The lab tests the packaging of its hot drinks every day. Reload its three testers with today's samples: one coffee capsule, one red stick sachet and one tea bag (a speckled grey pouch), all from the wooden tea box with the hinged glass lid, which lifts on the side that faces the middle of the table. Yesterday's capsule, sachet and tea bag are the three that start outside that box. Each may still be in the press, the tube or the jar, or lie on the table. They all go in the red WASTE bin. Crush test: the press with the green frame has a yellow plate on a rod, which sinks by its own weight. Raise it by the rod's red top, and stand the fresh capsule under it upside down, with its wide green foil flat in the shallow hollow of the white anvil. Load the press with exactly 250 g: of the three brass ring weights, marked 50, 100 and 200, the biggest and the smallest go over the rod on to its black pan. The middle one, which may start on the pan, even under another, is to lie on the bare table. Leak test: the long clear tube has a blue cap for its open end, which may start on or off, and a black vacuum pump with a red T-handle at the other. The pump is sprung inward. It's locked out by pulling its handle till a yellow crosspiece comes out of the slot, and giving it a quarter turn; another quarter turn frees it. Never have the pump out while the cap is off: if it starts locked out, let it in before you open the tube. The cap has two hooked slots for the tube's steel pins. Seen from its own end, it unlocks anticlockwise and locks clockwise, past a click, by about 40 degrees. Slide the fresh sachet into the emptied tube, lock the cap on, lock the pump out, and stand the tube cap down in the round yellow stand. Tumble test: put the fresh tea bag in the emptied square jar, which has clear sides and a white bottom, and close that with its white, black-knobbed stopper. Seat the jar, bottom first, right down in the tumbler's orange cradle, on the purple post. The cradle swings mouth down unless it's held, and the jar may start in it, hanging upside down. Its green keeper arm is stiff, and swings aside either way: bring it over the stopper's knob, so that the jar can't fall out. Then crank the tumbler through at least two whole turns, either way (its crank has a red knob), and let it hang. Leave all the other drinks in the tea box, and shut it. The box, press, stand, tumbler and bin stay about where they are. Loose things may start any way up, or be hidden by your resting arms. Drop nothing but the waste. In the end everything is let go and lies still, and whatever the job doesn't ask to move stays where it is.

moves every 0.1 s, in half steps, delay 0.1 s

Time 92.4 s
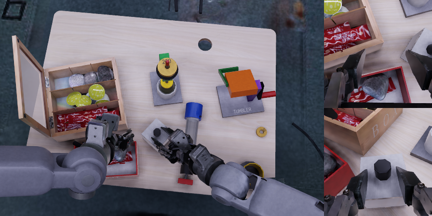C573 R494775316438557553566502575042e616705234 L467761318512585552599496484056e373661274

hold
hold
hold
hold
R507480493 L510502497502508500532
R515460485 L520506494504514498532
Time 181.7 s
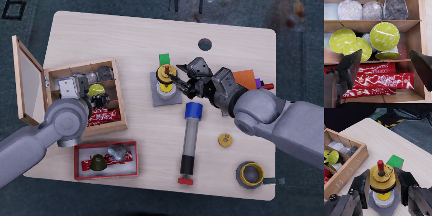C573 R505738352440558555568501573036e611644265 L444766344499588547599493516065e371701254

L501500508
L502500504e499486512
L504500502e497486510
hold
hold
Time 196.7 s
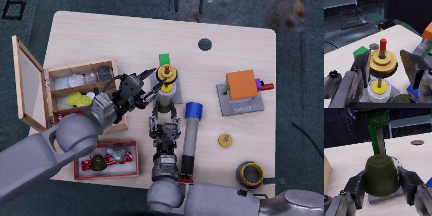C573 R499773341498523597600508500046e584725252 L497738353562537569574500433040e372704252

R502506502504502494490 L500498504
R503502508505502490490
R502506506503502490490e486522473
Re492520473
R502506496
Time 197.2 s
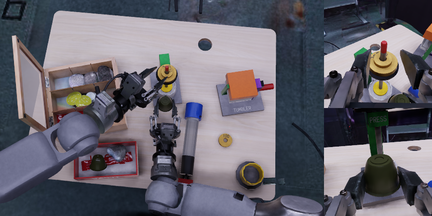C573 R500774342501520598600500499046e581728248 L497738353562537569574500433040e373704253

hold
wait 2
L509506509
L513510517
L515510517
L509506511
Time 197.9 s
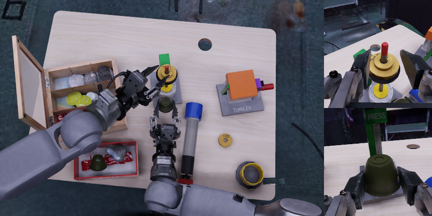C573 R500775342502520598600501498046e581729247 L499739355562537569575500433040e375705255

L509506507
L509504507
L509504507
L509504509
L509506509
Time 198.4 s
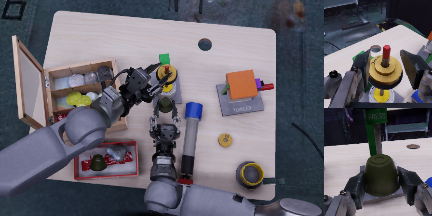C573 R500774342502520598600501498046e581730247 L500741358562537569575500434040e377707257

L509506507
L506504504
L504500502500502500460
L502498500500502500460
L500498500500500500471
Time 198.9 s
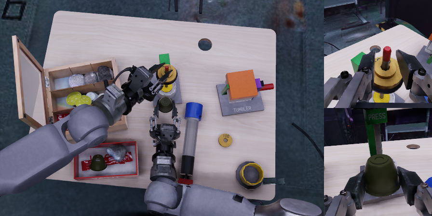C573 R500774342502520598600501498046e581730247 L502742359562538569574500433019e378708258

L500500500500500500491
L500500500500500500490
L500500500500500500490
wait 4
L500480500
L500460500
L500440502
L502428504
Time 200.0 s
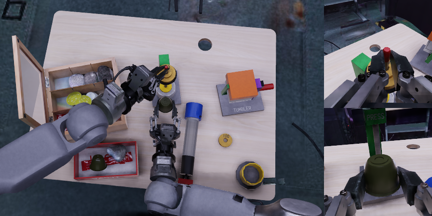C573 R500774342502520598600501498046e581730247 L501739358562540568574500433010e378707258

L502430504
L502434504
L502454504
L504470504
L502480504
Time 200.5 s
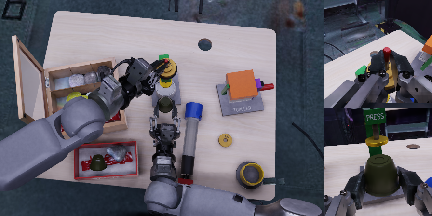C573 R500774342502520598600501498046e581730247 L501729358562540568574500433010e377704260

L502482504
L502482504
L502482504
L502482504
L502486504
L502490504
L502494502
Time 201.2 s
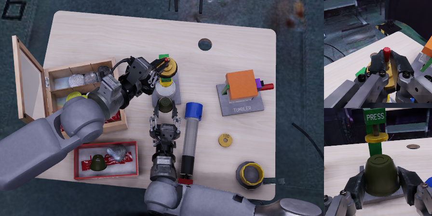C573 R500774342502520598600501498046e581730247 L501728359562539568574500433010e377704260

L502496502
L502496502
L502496502
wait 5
R502502520
R501502538498500500490
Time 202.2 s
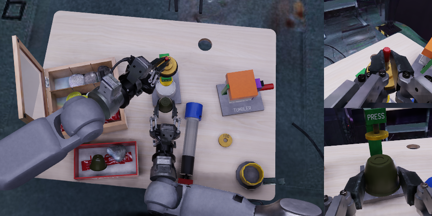C573 R500775342502520598600501498046e581730247 L502727359562538569574500433010e377704260

R504500552
R504498552498500500490e488506499
R505500534e491510489
R508502525
R502506526496502498490
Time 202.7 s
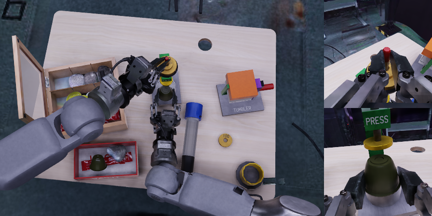C573 R500775352501522598600501498046e579730248 L502727359562538569574500433010e377704260

R502502528
R502496526
R504504520
R503508516
R501506512e496504496
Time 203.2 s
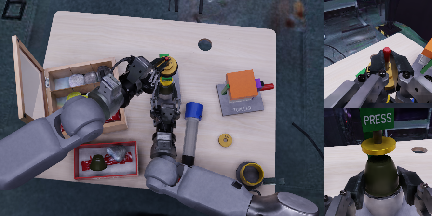C573 R501776357502524597600500498046e577730249 L502727359562538569574500433010e377704260

R501508508e495506492
R502516502
R502514500
R502506500498500500518
R500502500498500500518
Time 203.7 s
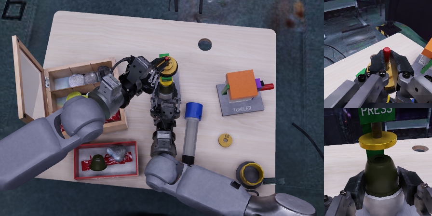C573 R501778358502524597600500498046e576731249 L502727359562538569574500433010e377704260

R500502502500500500516
R502500502500500500506
hold
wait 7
R501500484 L500512500
R499498466 L500524500
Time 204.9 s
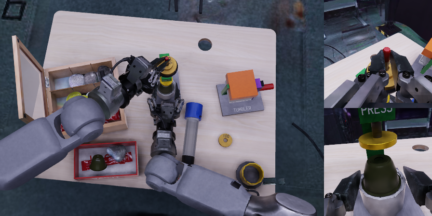C573 R501778358502524597600500497062e576731249 L502727359562538569574500433010e377704260

R496500456 L498530498
R495502458 L498528498
R497502466 L498522498
R498502472e504512474 L498520496
R498502480e502512474 L498516496
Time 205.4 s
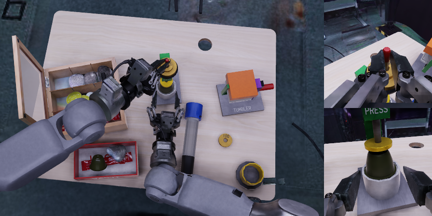C573 R500777350502524597600500498062e578731245 L502731359562537569574501433010e377705259

R499504482 L498514498498500500526
R499500486 L498512498498500500526
R501500486 L498512496498500502522e494488504
R501502484 L496516496498500504508e494488504
R499502484 L492518497
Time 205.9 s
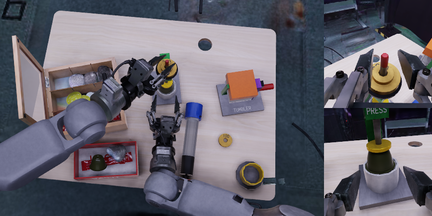C573 R500777347502524597600500498062e579733242 L503730360563535569574500433034e377705260

R499502486e498510478 L494518495
R499502492e498510480 L492518497
R502506494 L494518496
L494518496
L494518496
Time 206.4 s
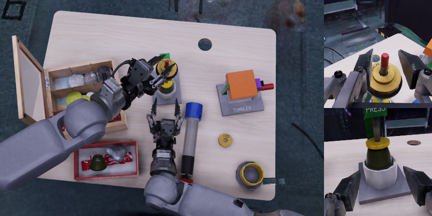C573 R501777345502524597600500497062e579734239 L503730360563535569574501433035e377704260

L494518496
L494518496
L494514496
L496508498
L498506498
L498504498
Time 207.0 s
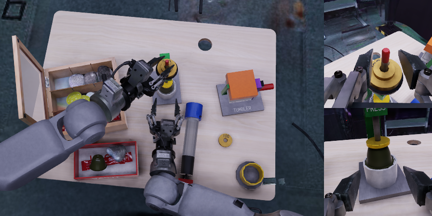C573 R500777344502525597600500498062e579734239 L502732359562537569574501433035e377704260

L498504498
L498504498
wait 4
R500498522
R501498540
R505496534
R506498530
R502502528
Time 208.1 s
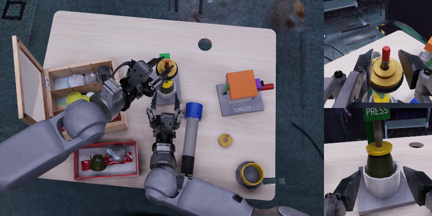C573 R500777350502525597600500498062e577734241 L502733359562537569574501433035e377704260

R505498532
R504500524
R504500520e494502500
R503502516
R503504514
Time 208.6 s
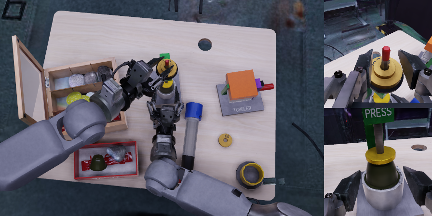C573 R500777355502524597600500498062e576733243 L502733359562537569574501433035e377704260

R503506512
R501504514
R503502514
R503500510500500502460 L500500500500500500464e498490506
R502498506500500502460 L500500500500500500464e498490506
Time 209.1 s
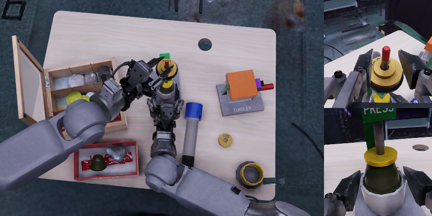C573 R500778358502525597600500498057e575734244 L502733359562537569574501433030e377704260

R502498504500500500460 L500496502500500500475
R502498502502500500460 L502496502500500498491
R502498502502500500460 L502496502500500498490
R502498502500500500460 L502496502500500500490
R502498502 L502496502
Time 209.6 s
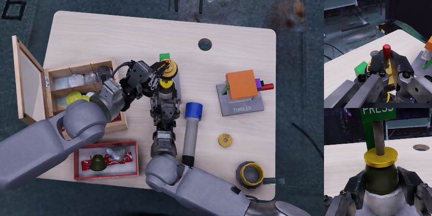C573 R500778358502524597600501498046e575734244 L501733359562538569574500433010e376703260

R502498502 L502496502
R502498502 L502496502
R502498502 L502496502
R502498502 L502496502
R502498502 L502496500
L502496500
L502496500
L502496500
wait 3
L500492500
L500488502
L500484502
L500482500
L500486500
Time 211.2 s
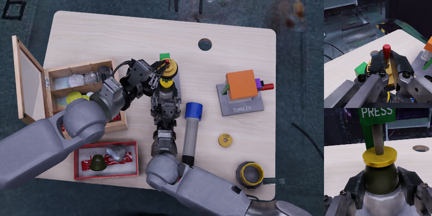C573 R501778358502524597600501498046e575733244 L502732359562539569574500433010e377702261

R502502502 L500490500
R502500504 L500492502
R502500504500500498518 L500494502
R502502502500500498518 L500494500
R502502502500500500516 L500494500
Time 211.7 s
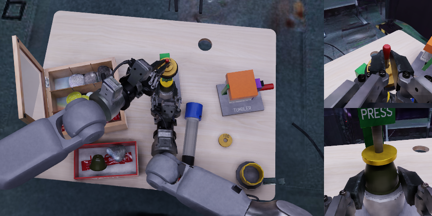C573 R501777359502524597600501498051e575733244 L502731359562539569574500433010e376702261

R500502500500500500506 L500494502
L500494502
L500494500
L500494500
L500494502
L500494502
L500494500
L500494500
L500494502
L500494502
L500494500
L500494500
L500494502
L500494502
L500494500
L500494500
L500494502
L500494502
R501498484 L500500500
R499498466 L500506500
R499500458 L500510502
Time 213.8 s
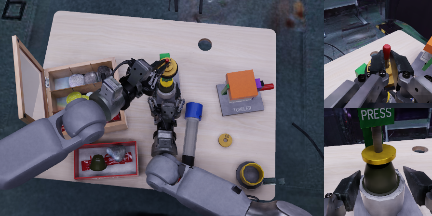C573 R501777357502524597600500498062e576733244 L502731359562538569574501433010e376702261

R499500462 L500510502
R501498468 L500508500
R502500474 L500506500
R501500482
R501500486 L500502500502500498526
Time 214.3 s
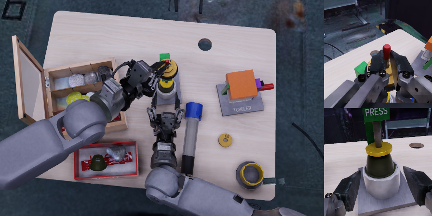C573 R500776349502524597600501498062e578734240 L502733359562538569574501433010e377703261

R503500486 L500502500502500498526
R503502486 L498506500500500502522
R503500486 L498508500498500502507
R503500486e500508480 L498508500
R503500490e498508480 L496508500
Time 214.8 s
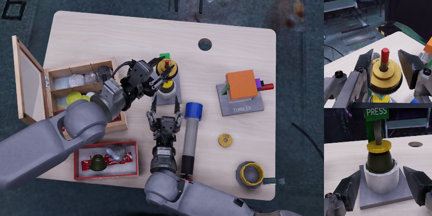C573 R500776346502524597600501498062e578735239 L502732359562537569574500433035e377703261

R504504494 L496510500
L496510500
L496508498
L496506498
L496506498
L496506498
L498506498
L498508498
L498506498
L498506500
L498506500
L498506498
L498504498
L498504500
R501502518 L498506500
R501504536 L498506500
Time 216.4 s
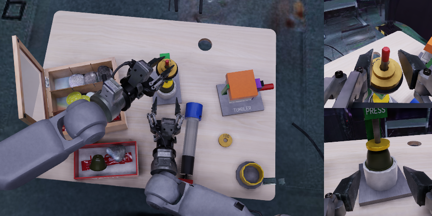C573 R501777346502524597600501498062e578735237 L502732359562537569574500433035e377703261

R504502546 L498504500
R501498540 L498504500
R503500534 L498506498
R500500520 L498506498
R501500518 L498504500
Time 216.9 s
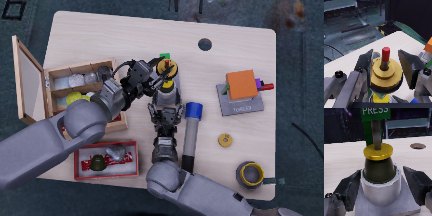C573 R501777354502524597600500498062e576735240 L502732359562537569574500433035e377703261

R499500516 L498504500
R501498518 L498504500
R499498518 L498504498
R499498518 L498504498
R499498512 L498504500
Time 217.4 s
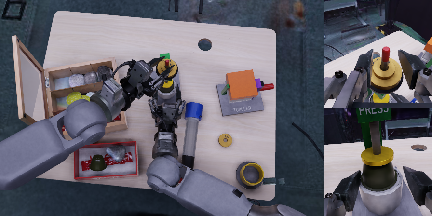C573 R502778357502525597600500498062e575734242 L502732359562537569574500433035e377703261

R498498506500500500494 L498504500
R498498504500500500494 L498504500
R498498502500500502488 L498504500
R498500502500500502488 L498504500
R498500502500500500488
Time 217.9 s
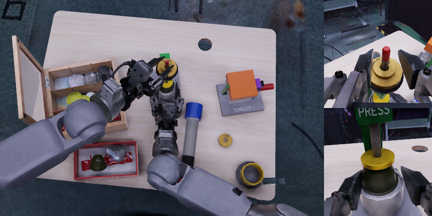C573 R501778359502524597600500498053e575734242 L502733359562537569574500433035e377703261

R500500502500502500488
R502500502500502500488
R504500502500502500488
R502500502500502500494
R502500502500500500494
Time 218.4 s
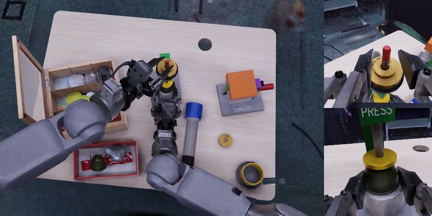C573 R501778358502525597600501498045e575734242 L502733359562537569574500433035e377703261

R504500500500500500494
R504502496500500500504
R504502498
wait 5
R502502496
R504502494
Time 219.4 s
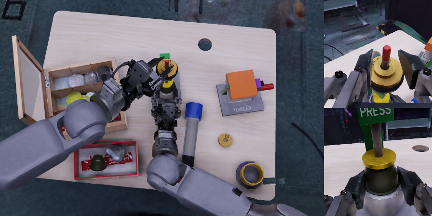C573 R501778358501524597600501498045e575734242 L502733359562537569574500433035e377703260

R502502496
hold
hold
hold
R500502498500502500518
R500502498500502500518
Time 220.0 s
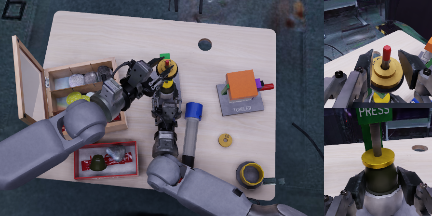C573 R502778358502524597600501498046e575734242 L502733359562537569574500433035e377703260

R498502500500500500514
R494498502500498500505
R494496502
R496496502
R496496502
R494496502
R494496502
R494496502
R494496502
R494496502
R496496500
R496498500
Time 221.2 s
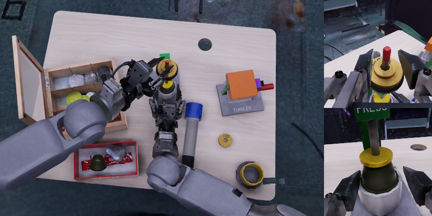C573 R502778358502525597600500498062e575734242 L502733359562537569574500433035e376703260

hold
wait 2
R498496476 L487492485
R498492452 L471484468
R501492432498498500500 L469480464506502504529
R504492427494498500500 L477480468511506507529
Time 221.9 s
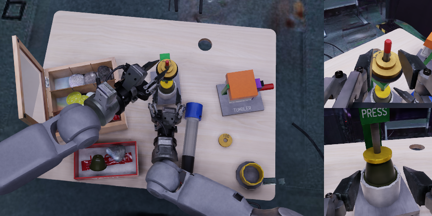C573 R501777352502524597600500498062e578734239 L497732356561538569574502433039e373700257

R523490440482492503500 L484490471517512513520
R538486451472486504500 L484496475521516516506
R557472461470486504500e591458465 L484502477524516518500
R555468463470486504500e587452465 L484500481526514518500
R557468463470486504500 L486502479524516518500
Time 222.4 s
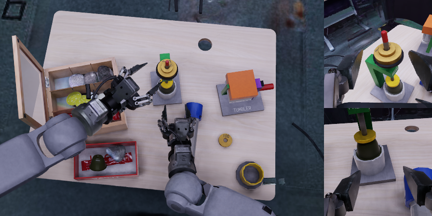C573 R509775337492545589600503508062e594728232 L492730350564534569565524428063e366693251

R557470463470486504500 L484500477524516518500
R553472460470492502500 L482500479524514520500
R547478456468496501500 L486502479524516520500
R528490448468504499500 L486498479524516518500e486486477
R520498446471512494500 L482500479524516518500e486486475
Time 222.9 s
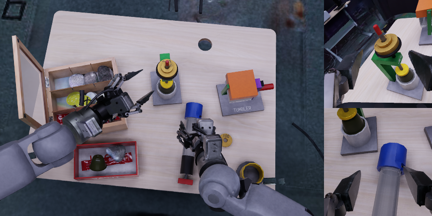C573 R521773324484571568599509513062e609716228 L487731345568531567547551428063e362687247

R493510440473516492500 L484500479524516518500
R484514447477516492500 L487500483521512516500
R477512464484510497500e471516534 L493500487513508509500
R486512471488510497500e483502535 L495500488511508507500
R494510476490512495500 L495500488511508509500
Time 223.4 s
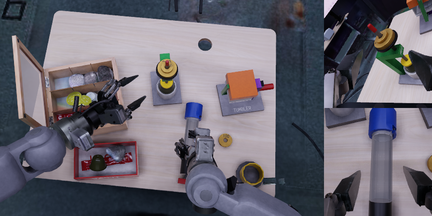C573 R520776310497585553600505499062e603720234 L484732341571529564531569435063e359683242

R488510475490508497500 L493500491509506507500
R492510479490508497500 L497498492508506505500
R501504488494506495500e520412605 L498498494506504505500
R513496507501500492500 L500498496
R506500500500500496500 L502496496504502502500
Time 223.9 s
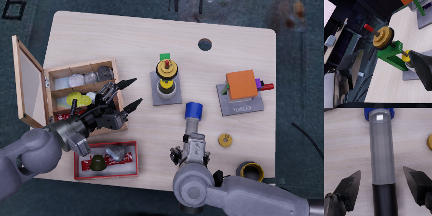C573 R518778304502589545600502491062e602711250 L482732339572529563524575438063e358681240

R503506492496504498500 L502496496504504502500
R501504492496504496500e498454550 L500498496504504502500
R500502494498504496500e494452553 L498498498504502504500
R500500496498502496500 L498498498504502504500
R500502496 L500496496
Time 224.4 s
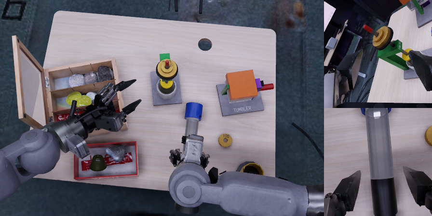C573 R518779302505591542599500488062e602703259 L481732338572529563520578440063e358680240

L502496498
Re499484514 L504496498
Re499484512 L504496498
R502498504 L504496498
L504496500
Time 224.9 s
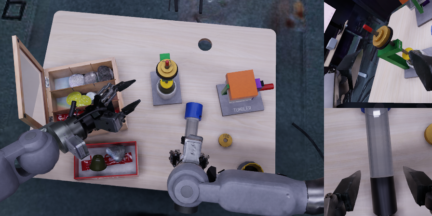C573 R518779301506591541599499488062e602700261 L481732338572529562519578441063e357680240

L504496500
L502498500
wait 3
R500514506501502508500
R499526512501502516500
R509532511501502510500
R511530509500502504500e510488497
R505526508500502504500e504486506
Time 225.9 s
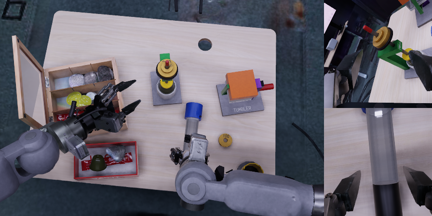C573 R517784304499591542599507487062e605700258 L481732338573529562519578441063e357680240

R507516507
R506512505
R502512506
R502514506
R500516504e497490510
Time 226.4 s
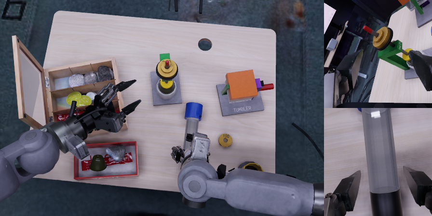C573 R518788306498591542599508486062e605698259 L481732338573529562519578441063e357680240

R500514504e497488512
R502506504500498498460
R500502500500500500460
R498500498500500500460
R498500498500500500461
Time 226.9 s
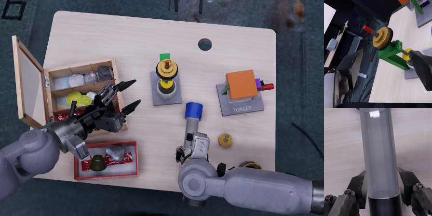C573 R519790306498591542599508486040e605697260 L481732338573529562519578441063e358680240

R498500498500498500461
R498500498500498500461
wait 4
R500478500 L512502495506506504500
R500456500 L523504492512510505500
R500438504 L537510487519514509500
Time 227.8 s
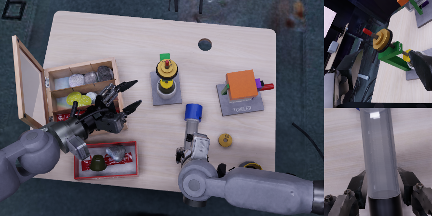C573 R519788305498591541599508487041e606696260 L483732337574528561516581443063e358681241

R500432506 L547514482523518512500
R521448486503500510490 L551514480523520512500
R538462469504498520490 L549514482523518512500
R538482473501500512490e556462443 L529510490513510507500
R538486469503498510490 L523508492510508505500
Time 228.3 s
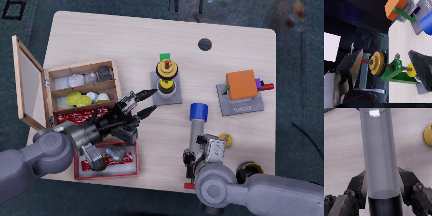C573 R523777301491590542598516488041e616688251 L495735333580524554500591460063e361687246

R541482463503496518490 L525506492515510507500
R560484449501498518490 L533508487515512507500
R544490468501500510490 L519506492510508505500
R538478473501498518490 L529508490515512507500e513524507
R536460475505494534490 L543512486523518512500e519532515
